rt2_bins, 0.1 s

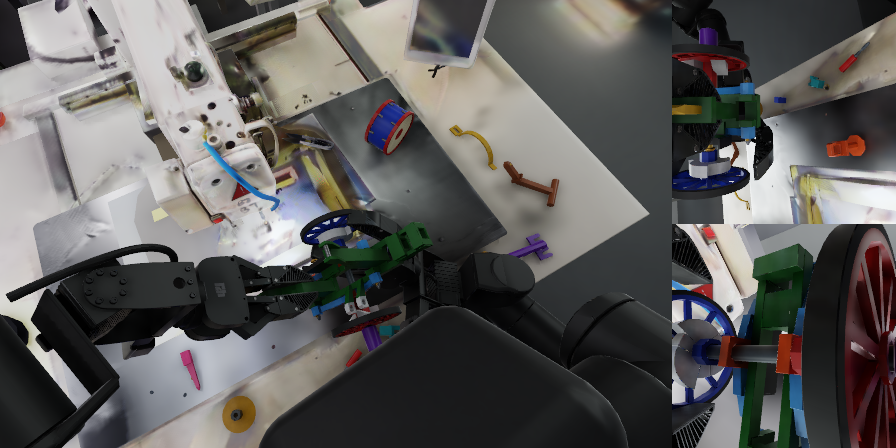R 327 -69 254, 60 63 49, -9 -55 83, 99. L 256 -1 271, -12 -71 -70, 99 -17 0, 16. Camera 137 14 757, 35 -19 -92, -47 -88 0

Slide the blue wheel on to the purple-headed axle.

0 126 128 128 128 128 128 118 128 128 128 128 128 128 255
